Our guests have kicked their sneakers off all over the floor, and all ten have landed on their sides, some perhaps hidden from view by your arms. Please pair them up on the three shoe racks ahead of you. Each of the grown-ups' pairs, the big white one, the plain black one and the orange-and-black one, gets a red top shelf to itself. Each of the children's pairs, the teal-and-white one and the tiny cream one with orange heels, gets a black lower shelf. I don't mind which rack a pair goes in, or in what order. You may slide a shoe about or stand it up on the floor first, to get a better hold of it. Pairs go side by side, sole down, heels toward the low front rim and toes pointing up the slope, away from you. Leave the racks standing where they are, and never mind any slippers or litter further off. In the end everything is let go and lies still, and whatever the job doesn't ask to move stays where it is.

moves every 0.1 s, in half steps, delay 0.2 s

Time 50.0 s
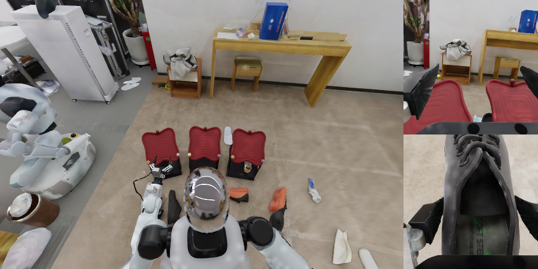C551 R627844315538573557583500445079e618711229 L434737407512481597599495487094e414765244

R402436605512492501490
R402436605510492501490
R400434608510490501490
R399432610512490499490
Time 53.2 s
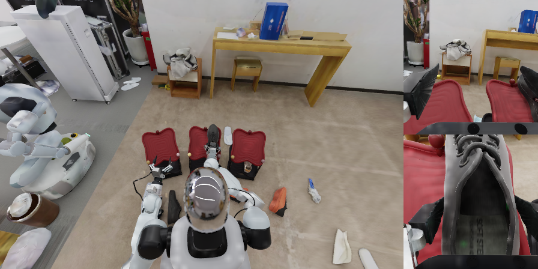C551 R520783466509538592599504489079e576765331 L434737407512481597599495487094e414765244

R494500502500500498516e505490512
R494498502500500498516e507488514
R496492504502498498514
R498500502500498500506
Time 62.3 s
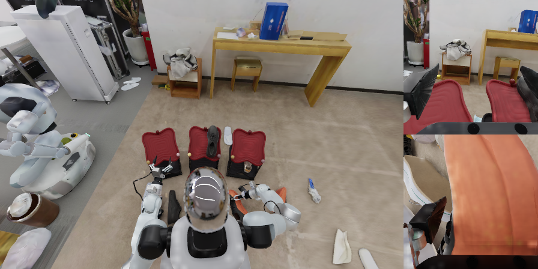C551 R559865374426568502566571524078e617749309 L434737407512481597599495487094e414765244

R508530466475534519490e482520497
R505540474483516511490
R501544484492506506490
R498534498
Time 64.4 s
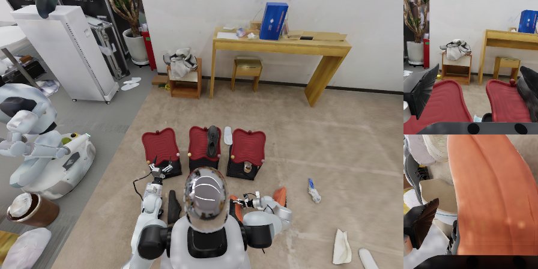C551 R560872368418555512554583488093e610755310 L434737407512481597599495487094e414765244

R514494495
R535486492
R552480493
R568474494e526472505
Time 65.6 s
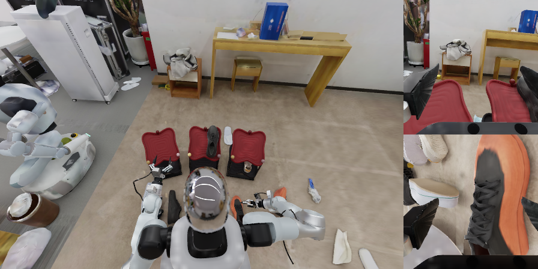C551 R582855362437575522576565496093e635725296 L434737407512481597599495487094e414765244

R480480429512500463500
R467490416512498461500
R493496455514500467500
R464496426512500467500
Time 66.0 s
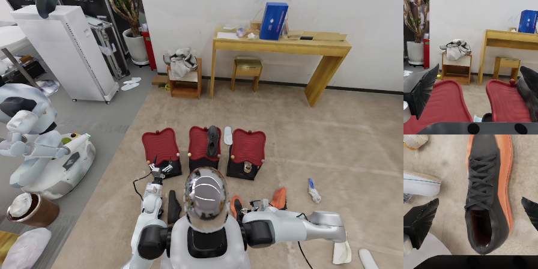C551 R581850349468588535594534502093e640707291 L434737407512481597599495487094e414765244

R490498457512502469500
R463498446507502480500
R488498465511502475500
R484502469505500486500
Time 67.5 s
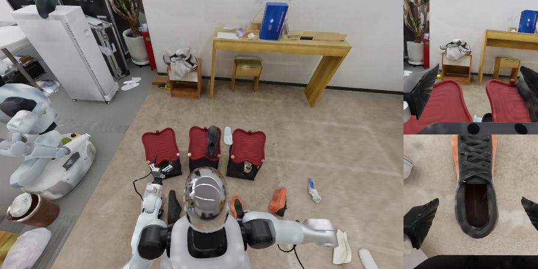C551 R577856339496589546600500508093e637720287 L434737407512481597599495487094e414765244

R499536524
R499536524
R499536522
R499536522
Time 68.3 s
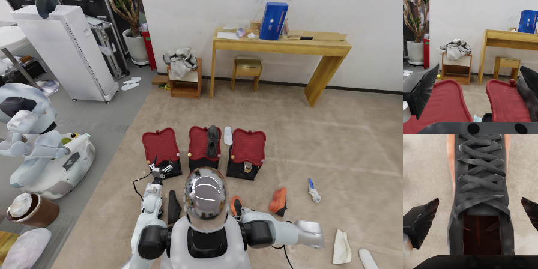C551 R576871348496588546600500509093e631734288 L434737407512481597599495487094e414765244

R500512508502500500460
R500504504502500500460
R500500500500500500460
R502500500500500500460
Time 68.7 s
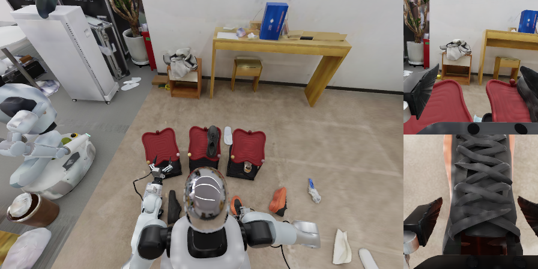C551 R575874351496588547600500509077e629737288 L434737407512481597599495487094e414765244

R502500500500500500460
R502500500500500500460
R502478500500500500460
R502458500500500500460
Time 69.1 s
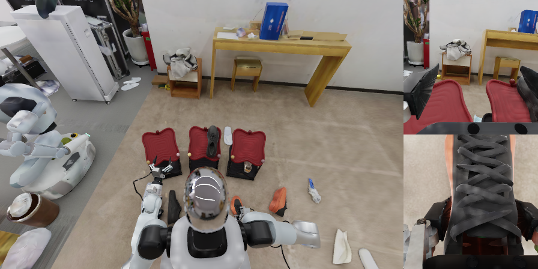C551 R575874351496588547600500509063e630737288 L434737407512481597599495487094e414765244

R500422502
R496398506
R496408506e529438492
R494430506e519452491
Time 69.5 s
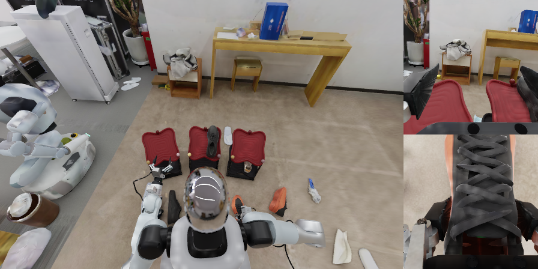C551 R576865350496588546600499509062e633731288 L434737407512481597599495487094e414765244

R496464502
R496484502
R498494504
R498496504
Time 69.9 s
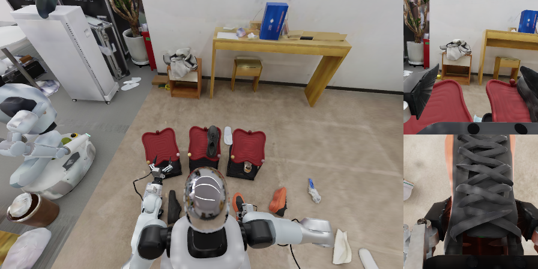C551 R576854350496588547600500509062e636722287 L434737407512481597599495487094e414765244

R498496504
R498496504
R498496504
R500496504
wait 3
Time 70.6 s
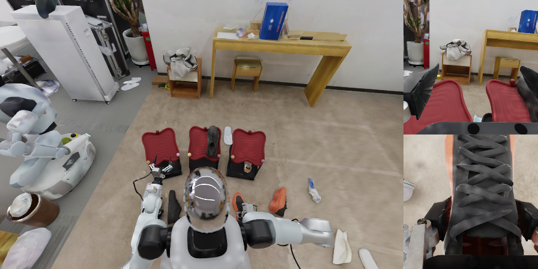C551 R575854351496588547600500509062e637722288 L434737407512481597599495487094e414765244

hold
R503482512
R507464524504500498490
R513428553508502496490
R516402571510502497490
R521380589514502497490
R525374594516502497490
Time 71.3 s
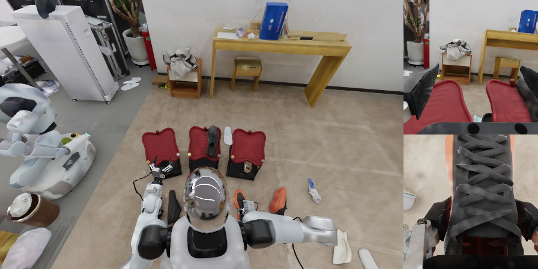C551 R577844356498587549600498508062e638716289 L434737407512481597599495487094e414765244

R527372594516502495490
R527372594514502495490
R528374598516502497490
R532376602518504497490
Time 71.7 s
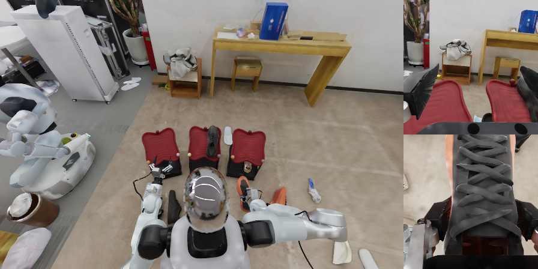C551 R582821373501582557600495505062e641702291 L434737407512481597599495487094e414765244

R538380602516506495490
R538380604518506497490
R542380611520508497490
R548386611520510499490
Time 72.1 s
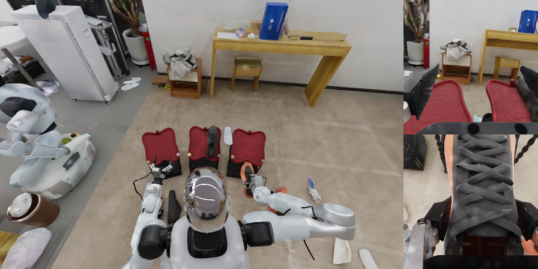C551 R588798392504576564600493501062e642691292 L434737407512481597599495487094e414765244

R555394615520512501490
R561400618522514501490
R561428628522514505490
R555456631520514507490
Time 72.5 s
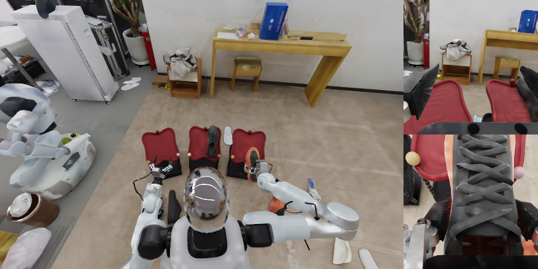C551 R597778413509568573600493494062e641691292 L434737407512481597599495487094e414765244

R547496631514512507490
R535522630510510507490e461658556
R520532611508506508490e455632557
R513532595506504508490
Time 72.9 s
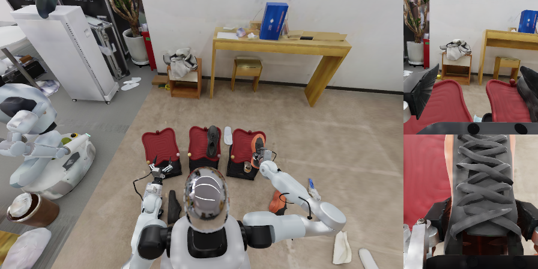C551 R608772437513560579599496486062e639708298 L434737407512481597599495487094e414765244

R512528571
R511524557
R504524534
R503524520e493502520
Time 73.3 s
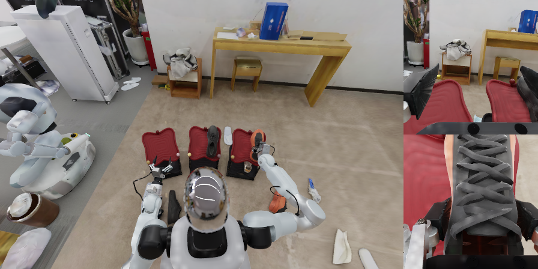C551 R611778454513558580599499484062e632726307 L434737407512481597599495487094e414765244

R501518510e499492514
R502510506
R504502504500502500517
R502500502500502500517
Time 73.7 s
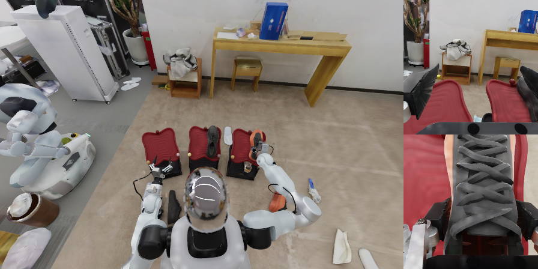C551 R611783457513559580599500484062e630728311 L434737407512481597599495487094e414765244

R500500502500500500515
R498502502500500500506e504492502
R498506500e504492502
R502506498
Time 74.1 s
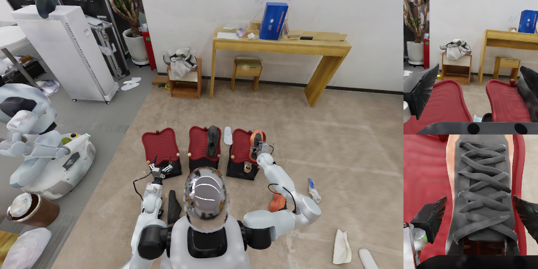C551 R611782458514558580599500483077e630728311 L434737407512481597599495487094e414765244

R502504498
R502504498
R500504498
hold
hold
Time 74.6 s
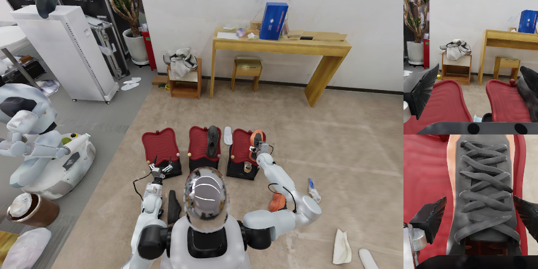C551 R611783458514558580599500483078e630727312 L434737407512481597599495487094e414765244

hold
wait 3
R499492490
R497486480
R492472459
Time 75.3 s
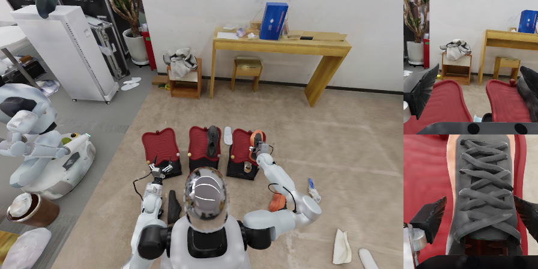C551 R611783457514558580599500483078e631726311 L434737407512481597599495487094e414765244

R489462443
R486454427
R485452419
R496470404498500500516
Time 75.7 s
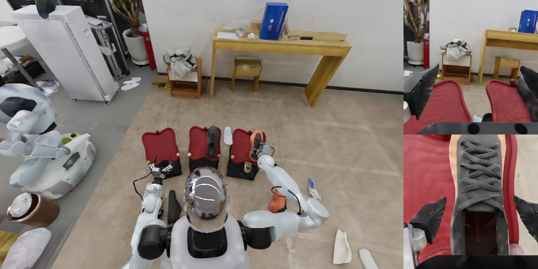C551 R610777449514558580598500482078e635719305 L434737407512481597599495487094e414765244

R506486392496500500516
R534534390490502499512
R554568397486504499505
R576604404484508499500
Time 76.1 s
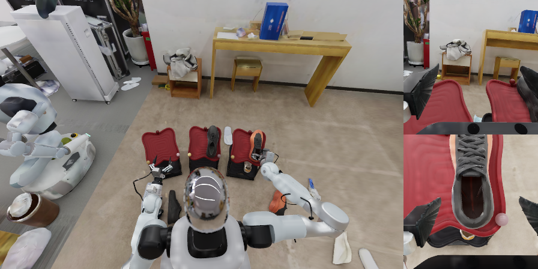C551 R610771431514559580598503481091e641701295 L434737407512481597599495487094e414765244

R581614415486508499500
R587622417484510501500
R589620419484510503500
R589616423486508503500
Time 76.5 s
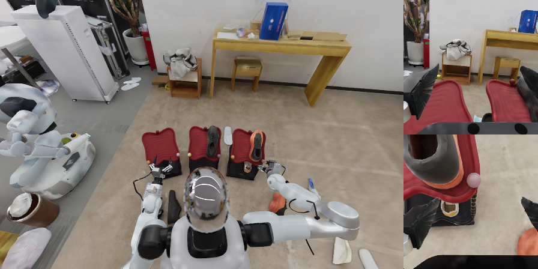C551 R624789414517565574597502476093e641687291 L434737407512481597599495487094e414765244

R591616421486510501500
R587616421488510501500
R583618421488510503500
R585620419486510503500
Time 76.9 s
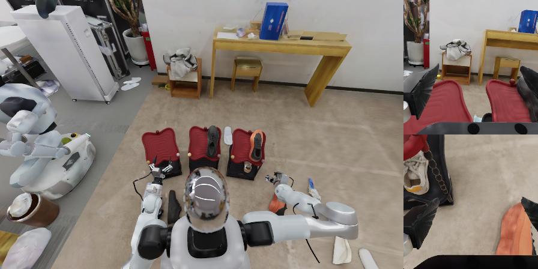C551 R641811400520571568595502470093e641688292 L434737407512481597599495487094e414765244

R585616423486510503500
R580610427488510503500
R578606428490508503500
R557582443492506502500
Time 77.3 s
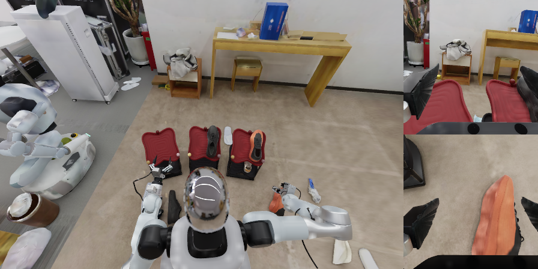C551 R657833386522577560593502464093e641698292 L434737407512481597599495487094e414765244

R541560456492506502500
R515530481
R504512492e499514490
R496504498e499508490
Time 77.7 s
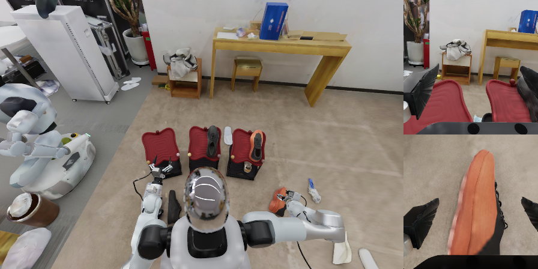C551 R668847377523580555592501460093e640707291 L434737407512481597599495487094e414765244

R496504496
R494506496
R494504498
R496502500
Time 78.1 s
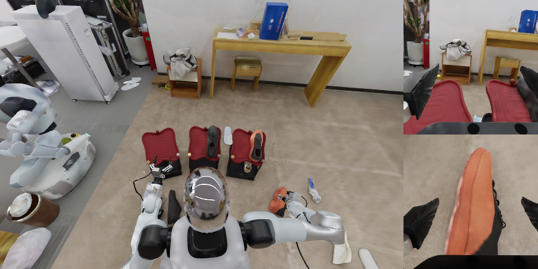C551 R669847376523580555591501460093e640708290 L434737407512481597599495487094e414765244

hold
hold
hold
hold
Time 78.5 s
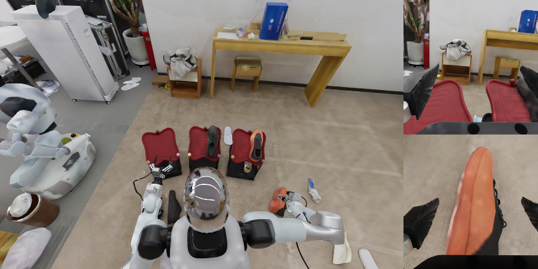C551 R668847376523580555592501460093e640708290 L434737407512481597599495487094e414765244

R504514508
R507526516500502498500
R514542533502506498500
R518552543502506500500
R518546541
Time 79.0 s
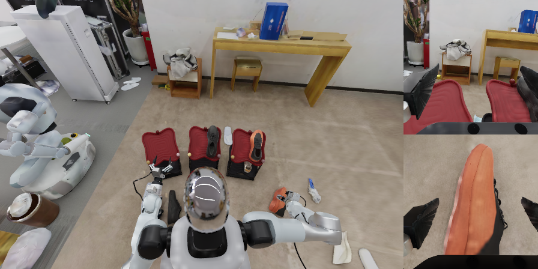C551 R669851378524581554591500459093e639713290 L434737407512481597599495487094e414765244

R516536535
R516530529
R513530525
R513530525
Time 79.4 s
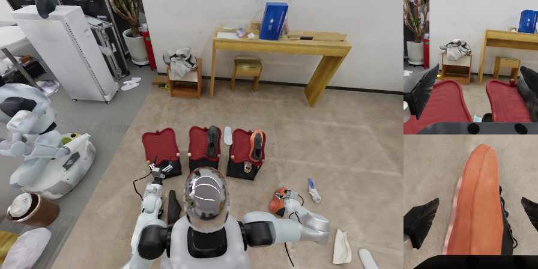C551 R671860384524580554591501458093e635726292 L434737407512481597599495487094e414765244

R513530525
R513528523
R513528523
R513530523
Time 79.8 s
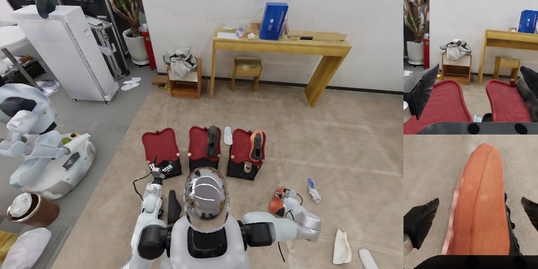C551 R673867389524580554591501458093e630735296 L434737407512481597599495487094e414765244

R513530525
R511524521
R509516517
R508506508500502498470
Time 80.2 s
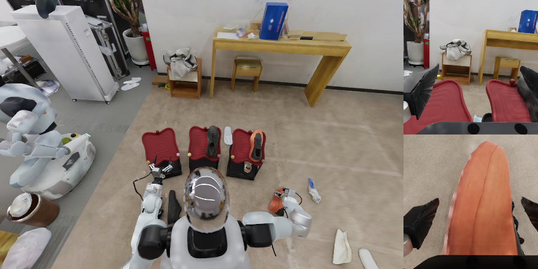C551 R675873393524580554591501458093e625742302 L434737407512481597599495487094e414765244

R504500504500502498470
R502498502500500500476
R494498506502500502490
R488498497502500500491
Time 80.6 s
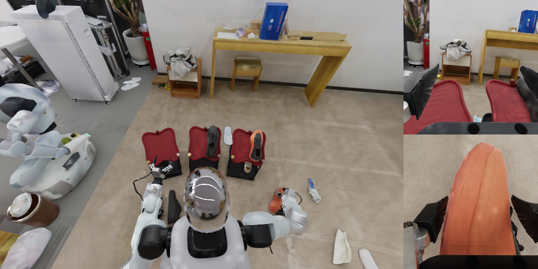C551 R677874393526580554590500457073e622744304 L434737407512481597599495487094e414765244

R482498491500500500492
R468498472500498502492
R458500458
R457500449
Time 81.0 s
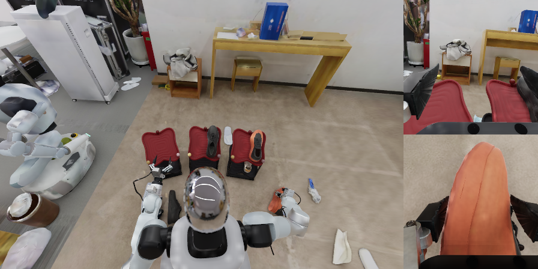C551 R674874392526580554590500457071e624743302 L434737407512481597599495487094e414765244

R459498448
R468498460e514484461
R480498471e508492470
R493498484500502500523
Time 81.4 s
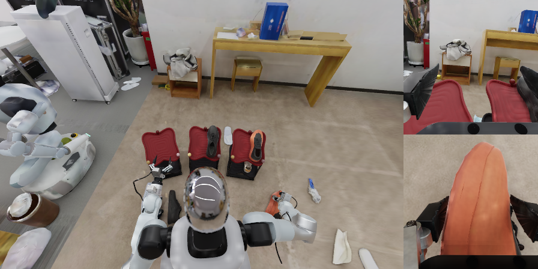C551 R666874384525580555590501457071e628739294 L434737407512481597599495487094e414765244

R500498494500500500523
R504500498500500500519
R508498498500500500507
R508498498
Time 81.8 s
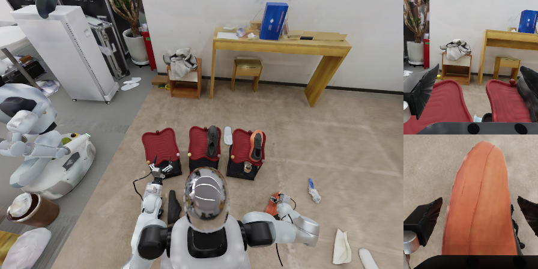C551 R663874382525580554590501457089e629738291 L434737407512481597599495487094e414765244

R506498498
R506498500
R504498500
hold
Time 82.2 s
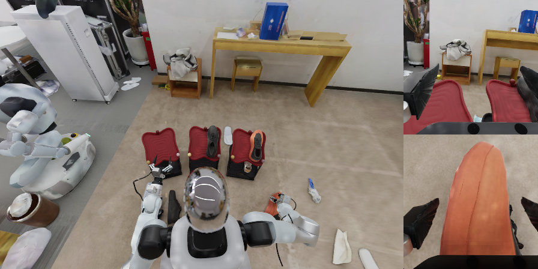C551 R664874381525580554590501457093e629738291 L434737407512481597599495487094e414765244

hold
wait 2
R496490494
R495482488
R490464473
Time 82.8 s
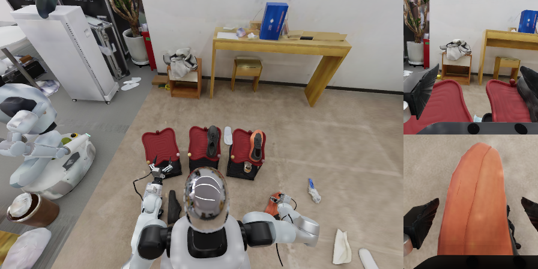C551 R664873381525580554590501457093e629737291 L434737407512481597599495487094e414765244

R484450463
R481440455
R481436453498498502500
R493442455493496514500
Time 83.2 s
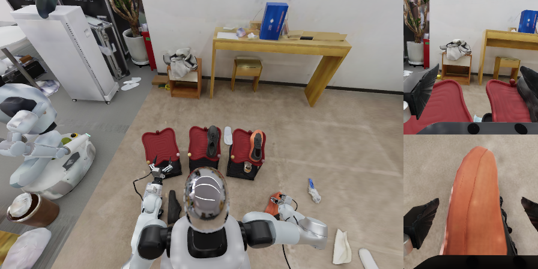C551 R662865377525580555590501456093e634727288 L434737407512481597599495487094e414765244

R506448460491492525500
R526462471491494523500
R531478476491498520500
R519494487495500512500
